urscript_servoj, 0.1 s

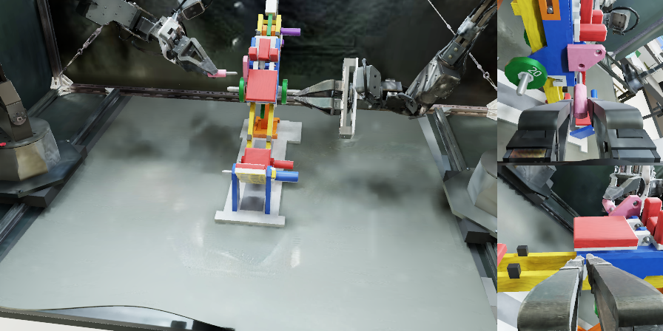R joints -31 4 63 -34 -70 -34, 105 -77 177, -1 100 0, 70 1 71, 0. L joints 50 -4 40 -83 61 73, 144 100 204, -33 -88 -34, -71 -1 71, 13. Camera -745 -87 587, 82 11 -56, 13 -99 0
servoj([-0.5407, 0.0745, 1.0918, -0.5897, -1.2298, -0.6001]) # right
rq_move(255) # right
servoj([0.8797, -0.0706, 0.7018, -1.4528, 1.0620, 1.2797]) # left
rq_move(207) # left

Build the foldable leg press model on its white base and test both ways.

servoj([-0.5407, 0.0742, 1.0927, -0.5901, -1.2298, -0.6001]) # right
servoj([0.8678, -0.0446, 0.6586, -1.4224, 1.0767, 1.2542]) # left
rq_move(255) # left
